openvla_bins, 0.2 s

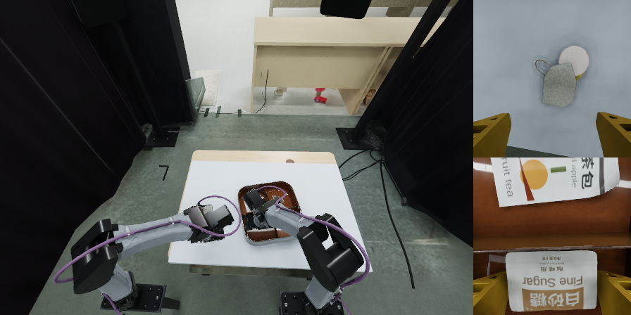R 94 281 863, -1 42 91, 99 -12 7, 67. L -112 298 786, -4 40 92, 99 -12 9, 69. Camera 870, -2 -63 -78

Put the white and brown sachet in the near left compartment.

128 129 128 128 128 128 224 130 137 140 126 136 135 189
